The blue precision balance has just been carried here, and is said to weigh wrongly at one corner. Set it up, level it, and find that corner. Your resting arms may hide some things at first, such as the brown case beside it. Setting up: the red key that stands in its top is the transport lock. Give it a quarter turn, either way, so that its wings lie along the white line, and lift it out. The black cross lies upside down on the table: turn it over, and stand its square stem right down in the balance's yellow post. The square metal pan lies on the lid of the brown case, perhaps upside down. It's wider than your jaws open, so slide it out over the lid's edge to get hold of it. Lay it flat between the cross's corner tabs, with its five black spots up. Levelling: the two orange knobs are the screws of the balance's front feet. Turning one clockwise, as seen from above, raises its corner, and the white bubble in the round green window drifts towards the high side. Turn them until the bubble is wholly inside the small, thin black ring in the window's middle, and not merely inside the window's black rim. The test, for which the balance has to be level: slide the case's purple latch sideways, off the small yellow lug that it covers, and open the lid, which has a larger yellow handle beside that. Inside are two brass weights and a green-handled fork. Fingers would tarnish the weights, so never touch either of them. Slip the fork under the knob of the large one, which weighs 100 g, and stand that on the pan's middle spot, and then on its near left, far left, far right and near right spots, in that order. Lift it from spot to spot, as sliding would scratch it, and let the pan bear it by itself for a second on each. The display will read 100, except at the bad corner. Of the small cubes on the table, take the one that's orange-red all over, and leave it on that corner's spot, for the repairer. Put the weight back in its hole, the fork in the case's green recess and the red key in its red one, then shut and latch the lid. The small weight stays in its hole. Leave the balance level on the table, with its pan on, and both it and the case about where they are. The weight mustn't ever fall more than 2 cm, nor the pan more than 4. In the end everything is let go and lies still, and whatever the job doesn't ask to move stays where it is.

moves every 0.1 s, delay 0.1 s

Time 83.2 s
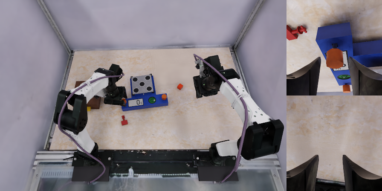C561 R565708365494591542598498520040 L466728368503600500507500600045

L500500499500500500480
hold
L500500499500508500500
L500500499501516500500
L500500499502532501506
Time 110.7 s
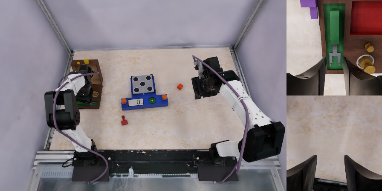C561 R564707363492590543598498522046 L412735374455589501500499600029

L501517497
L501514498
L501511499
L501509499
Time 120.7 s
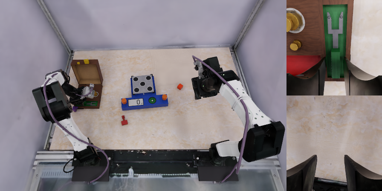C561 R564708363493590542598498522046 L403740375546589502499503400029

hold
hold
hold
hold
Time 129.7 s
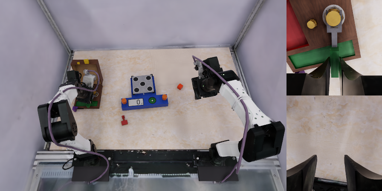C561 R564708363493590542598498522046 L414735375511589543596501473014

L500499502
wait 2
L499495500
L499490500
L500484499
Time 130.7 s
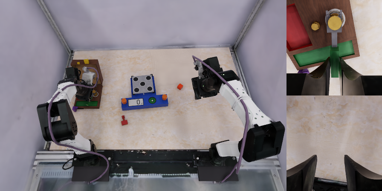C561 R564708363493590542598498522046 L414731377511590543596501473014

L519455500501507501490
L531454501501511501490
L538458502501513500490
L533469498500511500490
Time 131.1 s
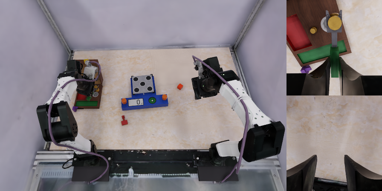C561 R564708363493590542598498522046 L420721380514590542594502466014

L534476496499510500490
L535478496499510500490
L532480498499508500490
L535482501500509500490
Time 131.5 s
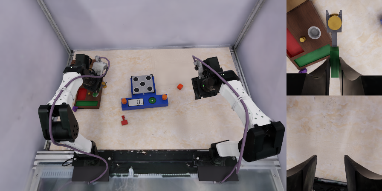C561 R564708363493590542598498522046 L432714380519589540589502454014

L536485502499509500490
L531491502498508501490
L535492502498508500490
L536491503498508500490
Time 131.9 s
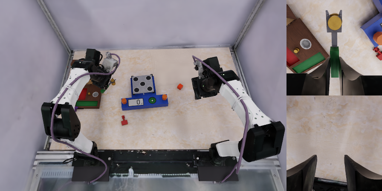C561 R564708363493590542598498522046 L444709382524589539583502444014

L532491502499507501490
L536492504499509501490
L537494503499509501490
L532495503499508501490
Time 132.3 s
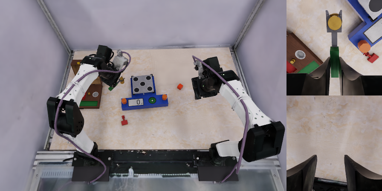C561 R564708363493590542598498522046 L456707384527589535577502436014

L535497504499509500490
L533498503499509500490
L531499504499509500490
L522499502500506500490
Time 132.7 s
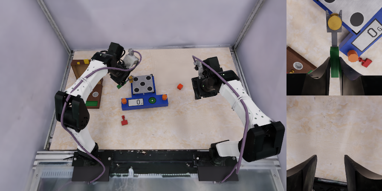C561 R564708363493590542598498522046 L467707386530590532570502429014

L517500501500506500490
L514500501500506500490
L515499503500506500490
L515500502500506500490
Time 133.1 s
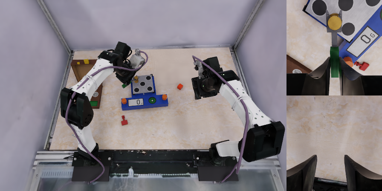C561 R564708363493590542598498522046 L473708387532590530566501425014

L513500500500506500490
L510500499500506500490
L509498500500506500490
L509498501500506500490
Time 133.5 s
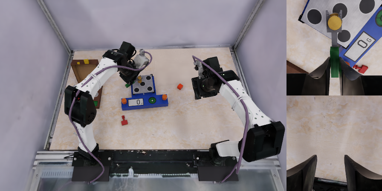C561 R564708363493590542598498522046 L477709388532590528564501423014

L510499500500506500490
L507499499500505500490
L504498497500504499490
L502497498500503499490
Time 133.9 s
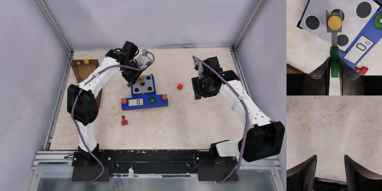C561 R564708363493590542598498522046 L480709388533591527561502421014

L500496498501503499490
L500496498501503499490
L500496498500503499490
L501496498
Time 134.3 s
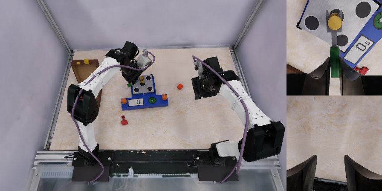C561 R564708363493590542598498522046 L480709388533591527561502420014

L501497498
L501496499
L501496500
L501496500
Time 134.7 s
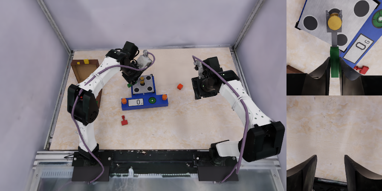C561 R564708363493590542598498522046 L480709388533591526559501419014

L501497500
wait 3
L500502501501500499490
L500505502502501498490
L500509502
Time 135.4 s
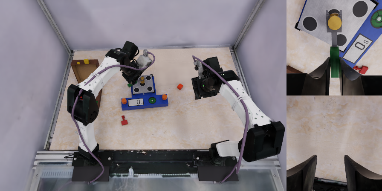C561 R564708363493590542598498522046 L480709388534590526559501419014

L500513501
L499514501
L500511503
L500507504503500498490
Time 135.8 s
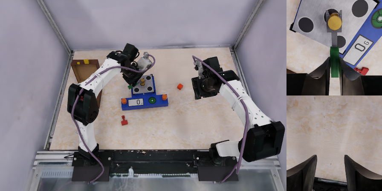C561 R564708363493590542598498522046 L480713387534591524558500418014

L500505504503500498490
L499507503503500499490
L498509502
L498510502
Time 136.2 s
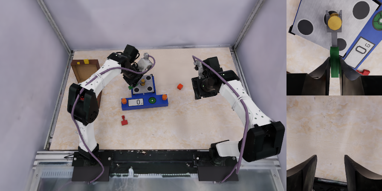C561 R564708363493590542598498522046 L481715387535590524557500418014

L498506502
L498504502
L497503501
L497503501
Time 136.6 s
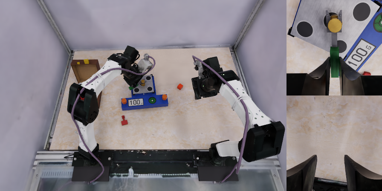C561 R564708363493590542598498522046 L481716388536590525557500418014

L496503500
L496503500
L496502500
L497501501
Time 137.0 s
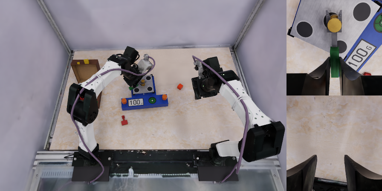C561 R564708363493590542598498522046 L481717387536590526557500418014

L497501502
L497501501
L497502500
L497501500
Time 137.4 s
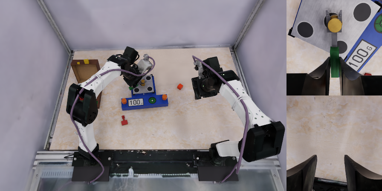C561 R564708363493590542598498522046 L481717388537589526557501418014

L498501500
hold
hold
L499492500
L499484500
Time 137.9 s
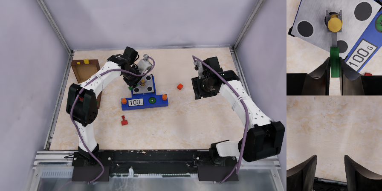C561 R564708363493590542598498522046 L481717388536589526557501418014

L499477500
L500471500
L499473498
L498477495
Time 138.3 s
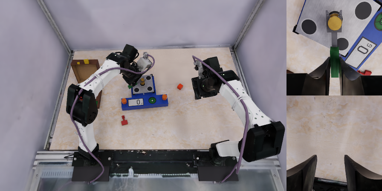C561 R564708363493590542598498522046 L480713388535589527558502418014

L490485485
L484487477498500499490
L480489472
L480492471
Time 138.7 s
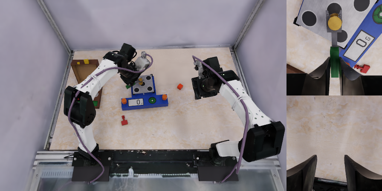C561 R564708363493590542598498522046 L477709385534590527559502419014

L489496479499502498490
L497502488498502498490
L502507494498502498490
L504513496498502497490
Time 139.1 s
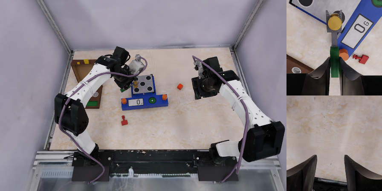C561 R564708363493590542598498522046 L471708379534590528559503419014

L505515497498502497490
L507513500500502496490
L509508503501502496490
L510505504502502495490
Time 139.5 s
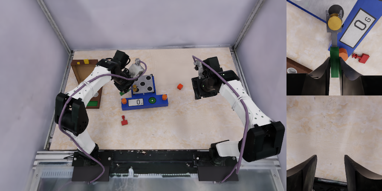C561 R564708363493590542598498522046 L470713377532591525559501419014

L509504503502502495490
L509506503501502496490
L509506502501502496490
L509505502501502496490
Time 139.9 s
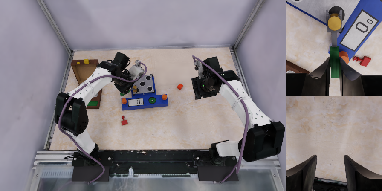C561 R564708363493590542598498522046 L470715378533591526559502419014

L508504501500502496490
L508502500500502496490
L508500501500502496490
L508500500500502496490
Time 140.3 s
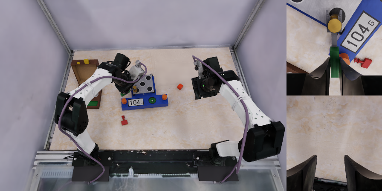C561 R564708363493590542598498522046 L470717378533591527559502419014

L508500500499502497490
L508500499499502497490
L507500499499502497490
L506500500499501497490
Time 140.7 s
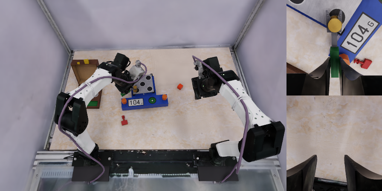C561 R564708363493590542598498522046 L471717378534590527559502419014

L505501500
L503501500
L502501500
hold
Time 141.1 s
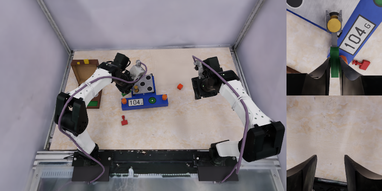C561 R564708363493590542598498522046 L472716378537589526558500418014

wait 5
L500504501
L499506500
L499506500
L499506500
L499506498
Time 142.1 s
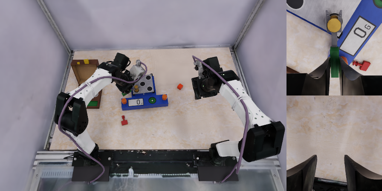C561 R564708363493590542598498522046 L472716378537589527558500418014

L499506498
L499506498
L499506498
L499506498
L499505498
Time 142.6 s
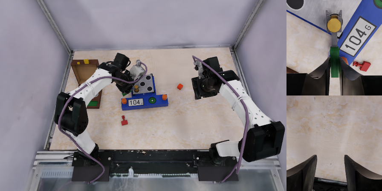C561 R564708363493590542598498522046 L472717378537589527558500418014

L499504498
L499503499
L499502499
hold
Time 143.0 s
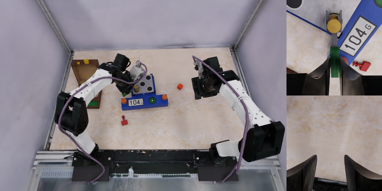C561 R564708363493590542598498522046 L472718378537589526558500418014

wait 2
L498500499
L497500498
L497500498
L498500498
L498498500
L498498500
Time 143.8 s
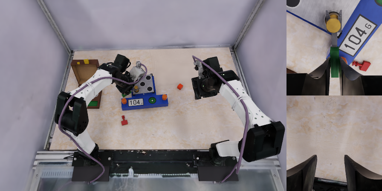C561 R564708363493590542598498522046 L471718378537590525558500418014

L499497500
L498497500
L499497500
L499498500
L499497500
L499497500
L499498500
L499498500
L499498500
L499498500
L500498500
L500498499
L500498499
L500498499
L500498499
L500498499
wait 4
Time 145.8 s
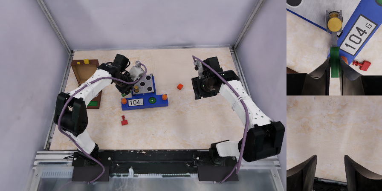C561 R564708363493590542598498522046 L471718378537589526558500419014

hold
L500493499
L500485499
L500478500
L502471503
L502471508
L502475511
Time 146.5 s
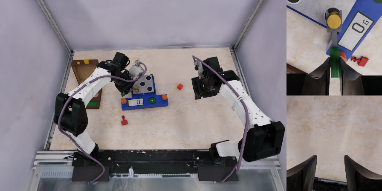C561 R564708363493590542598498522046 L471714377536590524558499419014

L501482526
L500489539
L499498540
L499505542
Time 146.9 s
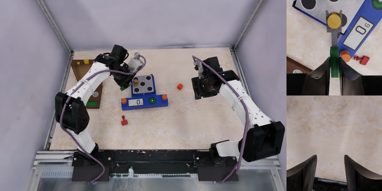C561 R564708363493590542598498522046 L471707383537589527559501419014

L500506536498502501490
L502502534499503500490
L503504527
L502508516
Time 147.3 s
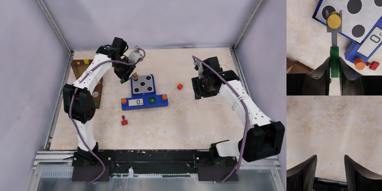C561 R564708363493590542598498522046 L470708394535590527559501419014

L502513508
L503516507
L503515508
L503518508
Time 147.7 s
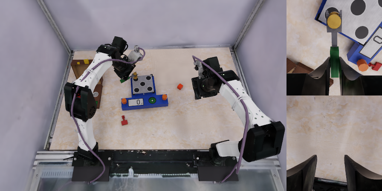C561 R564708363493590542598498522046 L470709395535590525558500419014

L504518509
L504517510
L504517510
L504516511
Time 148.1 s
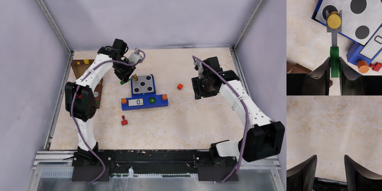C561 R564708363493590542598498522046 L470712394535591524558499419014

L504516512
L504516511
L504512511
L504510511
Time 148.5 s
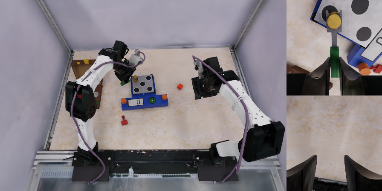C561 R564708363493590542598498522046 L470715394535591524558499419014

L504508510
L504508510
L503508509
L503508509
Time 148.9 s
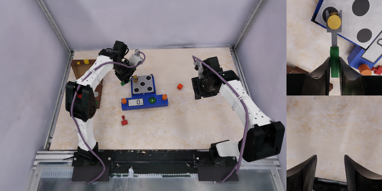C561 R564708363493590542598498522046 L470715395535590525558500418014

L503508508
L502508506
L501505503
L500502501
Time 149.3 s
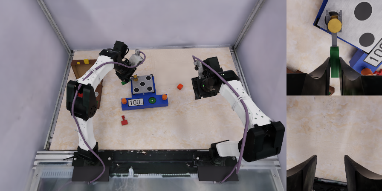C561 R564708363493590542598498522046 L471717397537590525557500418014

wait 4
L499500498
L499500497
L499500498
L499500498
L499499498
L498499498
L499499498
L499499498
L499499498
L499498499
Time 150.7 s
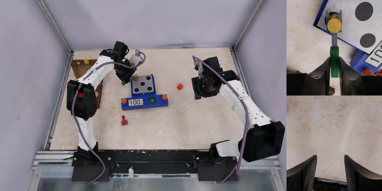C561 R564708363493590542598498522046 L471718397537590525557499418014

L499498499
L500497500
L500497500
L500497500
L500497500
L500497500
L500497500
L500497500
L500497500
L500497500
L500497500
L500497500
L500497500
L500498500
L500498500
L500498500
hold
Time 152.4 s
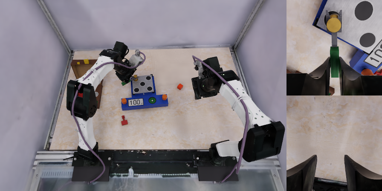C561 R564708363493590542598498522046 L470718396537590525557499418014

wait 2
L500492500
L500484500
L500477500
L500474501
